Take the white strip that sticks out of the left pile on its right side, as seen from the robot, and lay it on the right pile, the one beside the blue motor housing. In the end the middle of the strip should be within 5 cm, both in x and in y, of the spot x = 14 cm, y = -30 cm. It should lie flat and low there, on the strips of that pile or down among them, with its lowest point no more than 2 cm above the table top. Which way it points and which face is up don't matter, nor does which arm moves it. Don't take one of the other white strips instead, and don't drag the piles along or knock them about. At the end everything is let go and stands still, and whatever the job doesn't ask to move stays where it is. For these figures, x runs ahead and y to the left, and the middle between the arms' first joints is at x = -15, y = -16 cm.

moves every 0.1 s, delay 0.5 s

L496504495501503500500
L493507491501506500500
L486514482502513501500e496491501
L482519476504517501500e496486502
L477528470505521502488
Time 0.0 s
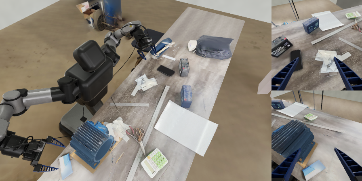C551 R407717314581559494494499400102e334689379 L532722513548560436420499439102e449719572

L473531465505524501488
L472532463506526501484e515488501
L472532463506527501490e519480501
L472535466506526502486
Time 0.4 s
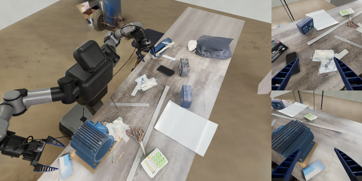C551 R407717314581559494494499400102e334689379 L527726507537562431412501453102e450717572

L472536466506526502490
L474536466506526501486
L475537467506526501490
L478536473505523501493e544475486
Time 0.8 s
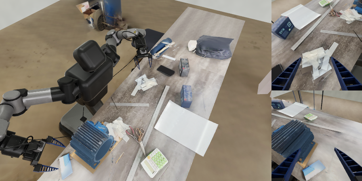C551 R407717314581559494494499400102e334689379 L516739492511568428401504488082e456714572

L481534478505521501500
L485530484504512502500
L490526487502504501500
L493519492
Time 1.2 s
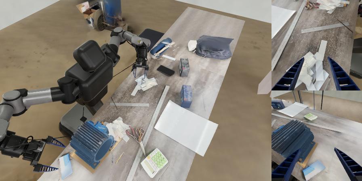C551 R407717314581559494494499400102e334689379 L506753479485574434403502525065e470706570

L494513496
L497506499
L498502500
hold
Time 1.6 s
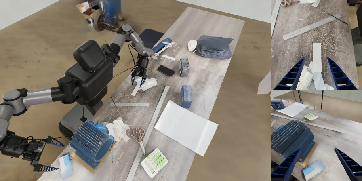C551 R407717314581559494494499400102e334689379 L501765471473577441409501542063e483699565

hold
L499502500500501500494
L499503499500501500494
L499504498
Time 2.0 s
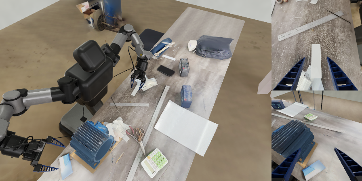C551 R407717314581559494494499400102e334689379 L500768470473577442410500543063e485698564

L500504498
L499504498
L499503498
L499503499
L499503499
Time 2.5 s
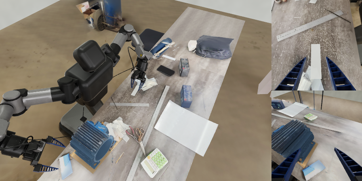C551 R407717314581559494494499400102e334689379 L500769469472577442410500543057e485697563

L500504500
L500504500
L500505501
L500505501
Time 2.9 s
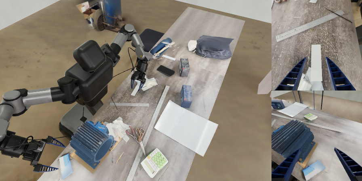C551 R407717314581559494494499400102e334689379 L499770468472577442410500543057e486697563

L500503500
L500503500
L500504500
L500504501
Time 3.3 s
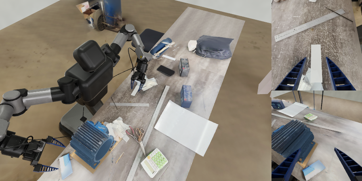C551 R407717314581559494494499400102e334689379 L499772468472577442410500544057e487696562

L500504501
L501504500
L501504500
L500504501
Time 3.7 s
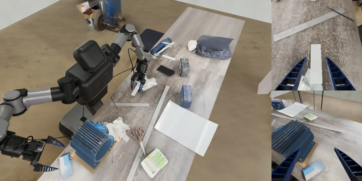C551 R407717314581559494494499400102e334689379 L499773468472577442410500543057e487696562

L500504501
L500504500
L500500500
L500500500
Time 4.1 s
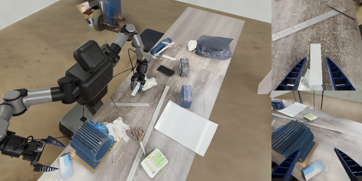C551 R407717314581559494494499400102e334689379 L499774468472577442410500544057e488696561

L500499500
hold
hold
hold
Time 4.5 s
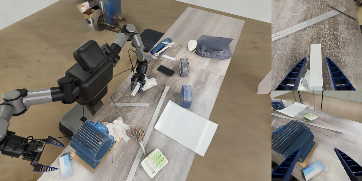C551 R407717314581559494494499400102e334689379 L499775468472576442410500543057e488695561

hold
L500500500499500500494
L500500500499500500494
L500500500500499500488
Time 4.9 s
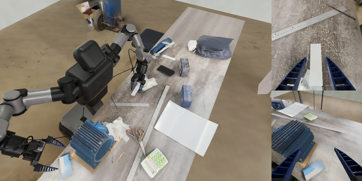C551 R407717314581559494494499400102e334689379 L499775468472577442410500543057e488695561

L500500500500500500488
L500500500500500500488
L501500500500500500488
L500501500500500500488
L500501500500500500488
L500500500500500500490
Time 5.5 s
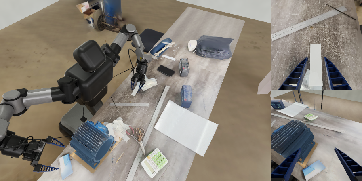C551 R407717314581559494494499400102e334689379 L499774468472576442410501544043e488695561

L500500500500500500494
L500500500500500500494
L500495500500500500494
L500490500500500500504
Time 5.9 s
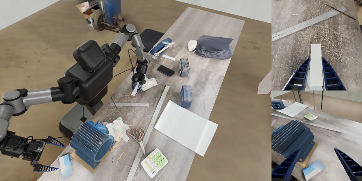C551 R407717314581559494494499400102e334689379 L499774468472576442410501543032e488696561

L499479495
L498471492
L494468479
L489468467498500500500
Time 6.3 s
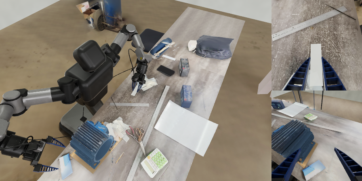C551 R407717314581559494494499400102e334689379 L499774468472576442410500543032e488696562

L483475455497501500500
L481482449497501500500
L478490447
L477494446498502500500
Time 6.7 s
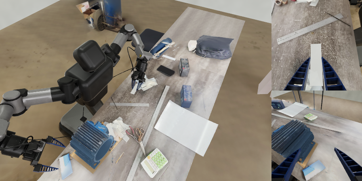C551 R407717314581559494494499400102e334689379 L498764464472576442409499542032e489694560

L476499446
L477502447499501501500
L478505446498501501500
L478506446
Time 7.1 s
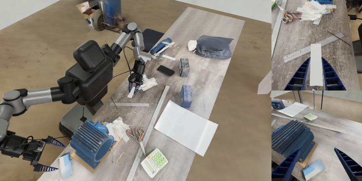C551 R407717314581559494494499400102e334689379 L491756444472574439409500542031e498684547

L478510447499501501500
L479511446498501501500
L481514453
L483516459499501501500
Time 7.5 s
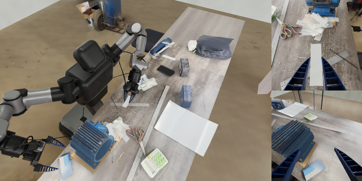C551 R407717314581559494494499400102e334689379 L482756421471571436409501543031e507672521

L487515468
L490514475
L494510484
L496507491
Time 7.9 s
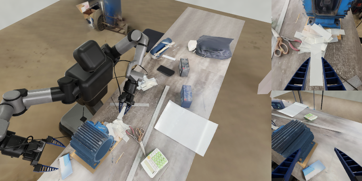C551 R407717314581559494494499400102e334689379 L474761400469570435410500543031e508668495

L498503495
L499501498
hold
hold
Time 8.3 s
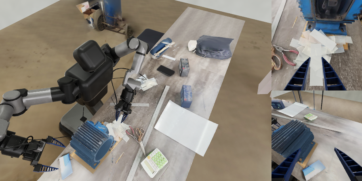C551 R407717314581559494494499400102e334689379 L470767390469570435410500544032e506671481

L500501499
L500502499
L500504500
L501504500
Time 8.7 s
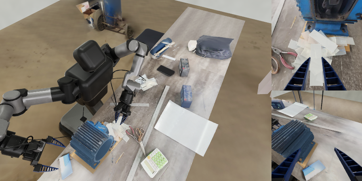C551 R407717314581559494494499400102e334689379 L470768389468569435410500544032e506672478

L501504501
L501503500
L500504500
L500504500
L500504501
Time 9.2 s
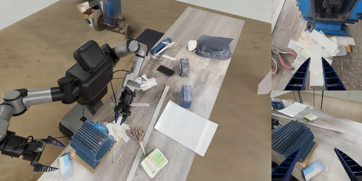C551 R407717314581559494494499400102e334689379 L469769389468569435410500543032e506672478

L501503500
L500504500
L500504500
L500504501
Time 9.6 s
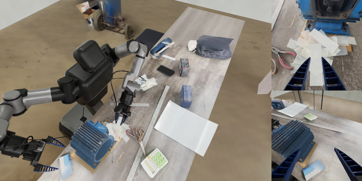C551 R407717314581559494494499400102e334689379 L469770389468569435410500543032e506673477

L501504501
L501505501
L500500500
L500500500
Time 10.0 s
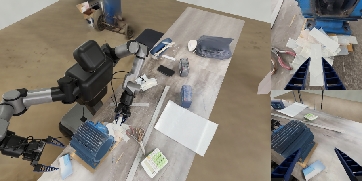C551 R407717314581559494494499400102e334689379 L469771389468569435410500543032e506674476

hold
hold
hold
hold
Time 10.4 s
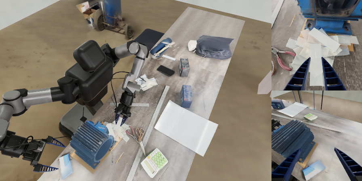C551 R407717314581559494494499400102e334689379 L470772388469569435410500543032e506674476

L500500501499500500514
L500499501
L500498501500500500511
L501497499
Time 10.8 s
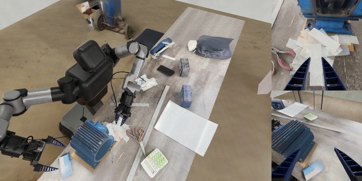C551 R407717314581559494494499400102e334689379 L470771388469569435410500544032e506674476

L501492499
L501487499
L503476503499500500505
L504468506499500500505
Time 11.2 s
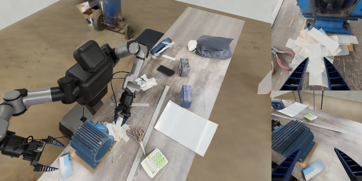C551 R407717314581559494494499400102e334689379 L469772389468569435410500544045e506674477

L507463511498499500510
L508464516499500500507
L509471516499500500507
L508476513
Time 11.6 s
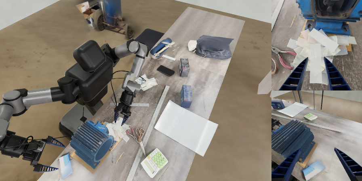C551 R407717314581559494494499400102e334689379 L470766390468570436410499544049e506671482

L505485510
L503490505
L501495502
L500496500
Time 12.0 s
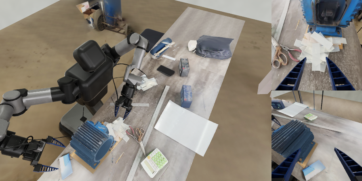C551 R407717314581559494494499400102e334689379 L473755395468569435410500543058e507667492

L500497499
L500498499
L500498499
L500498499
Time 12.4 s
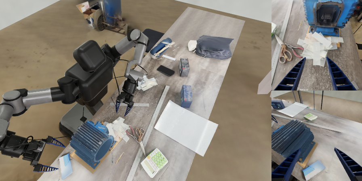C551 R407717314581559494494499400102e334689379 L475751399469569435410500543059e507667498

hold
hold
hold
hold
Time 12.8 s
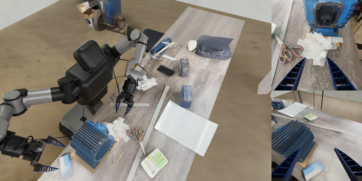C551 R407717314581559494494499400102e334689379 L475751399468569435410500543059e507667499

hold
hold
hold
hold
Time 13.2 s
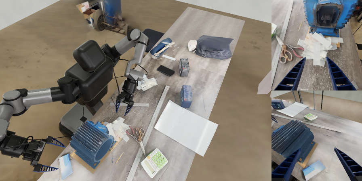C551 R407717314581559494494499400102e334689379 L475750398469569435410500543059e507667499

hold
hold
hold
hold
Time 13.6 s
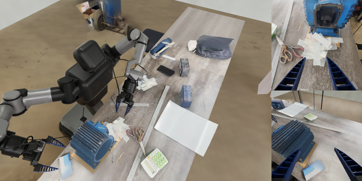C551 R407717314581559494494499400102e334689379 L475750398469569435410500543059e507667499

done
